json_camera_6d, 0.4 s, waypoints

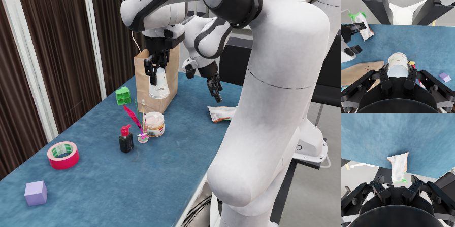R 200 -77 1249, 43 78 45, 17 -56 81, 85. L -42 -126 1045, 2 82 57, -44 52 -73, 57. Camera 764, -2 -82 -57
{"right": {"position": [0.200, -0.077, 1.249], "rotation": [-0.886, 0.273, 0.373, 0.167, -0.563, 0.809], "gripper": 0.085}, "left": {"position": [-0.042, -0.126, 1.045], "rotation": [0.899, 0.237, -0.369, -0.438, 0.522, -0.732], "gripper": 0.057}}

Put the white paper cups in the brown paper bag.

{"right": {"position": [0.200, -0.077, 1.249], "rotation": [-0.886, 0.274, 0.375, 0.168, -0.563, 0.809], "gripper": 0.085}, "left": {"position": [-0.098, -0.254, 1.081], "rotation": [0.999, -0.038, 0.018, 0.036, 0.567, -0.823], "gripper": 0.057}}
